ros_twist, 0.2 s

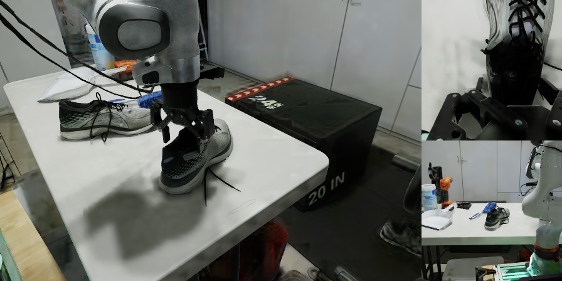R 468 -151 75, -2 1 -100, 34 -94 -1, 88. Camera 136 -601 449, 57 61 -54, 72 -69 -3

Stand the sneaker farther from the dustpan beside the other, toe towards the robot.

twist: {linear: {x: -0.003, y: -0.001, z: -0.025}, angular: {x: 0.00, y: 0.00, z: 0.00}}
gripper: {position: 0.089}
